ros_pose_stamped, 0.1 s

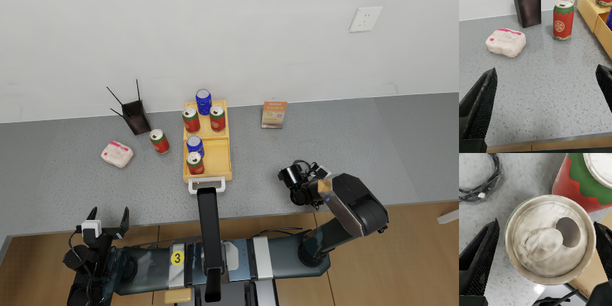R 198 -369 86, 39 -51 -77, -78 -63 1, 81. L 136 323 199, 99 -6 -15, -7 -100 -6, 89. Camera -142 -49 978, 51 -2 -86, -8 -100 -2
right_pose: {position: {x: 0.1983, y: -0.3689, z: 0.0863}, orientation: {x: 0.848, y: -0.404, z: 0.305, w: 0.154}}
right_gripper: {position: 0.0808}
left_pose: {position: {x: 0.1360, y: 0.3230, z: 0.1988}, orientation: {x: -0.757, y: 0.044, z: -0.652, w: 0.002}}
left_gripper: {position: 0.0892}

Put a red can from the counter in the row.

right_pose: {position: {x: 0.2012, y: -0.3678, z: 0.1031}, orientation: {x: 0.844, y: -0.409, z: 0.316, w: 0.141}}
right_gripper: {position: 0.0816}
left_pose: {position: {x: 0.1560, y: 0.3149, z: 0.1935}, orientation: {x: -0.794, y: 0.062, z: -0.604, w: -0.017}}
